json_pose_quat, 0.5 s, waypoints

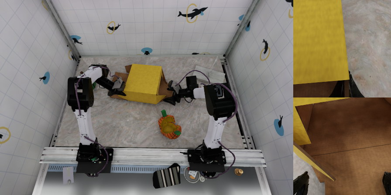R 381 -108 39, 22 84 -50, 95 -31 -9, 91. L 359 166 78, -19 -74 -65, -97 25 0, 3. Camera -165 -14 946, 50 4 -87, 2 -100 -3
{"right": {"position": [0.381, -0.108, 0.039], "rotation": [0.326, -0.713, -0.491, -0.380], "gripper": 0.091}, "left": {"position": [0.359, 0.166, 0.078], "rotation": [0.334, 0.556, -0.716, 0.256], "gripper": 0.003}}

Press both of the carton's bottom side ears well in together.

{"right": {"position": [0.414, -0.109, 0.050], "rotation": [0.307, -0.702, -0.499, -0.404], "gripper": 0.092}, "left": {"rotation": [0.335, 0.555, -0.717, 0.255], "gripper": 0.000}}
